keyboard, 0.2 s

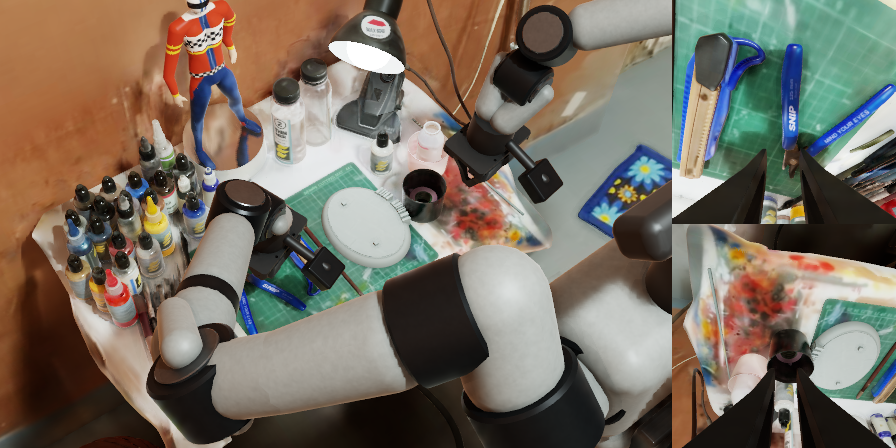R 183 967 772, -9 99 10, -71 0 -70, 15. L -102 1056 683, -11 99 9, -53 2 -85, 24. Camera 1105, 0 81 58, 100 0 0

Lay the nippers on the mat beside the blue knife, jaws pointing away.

L> d4 r30 s4 e4
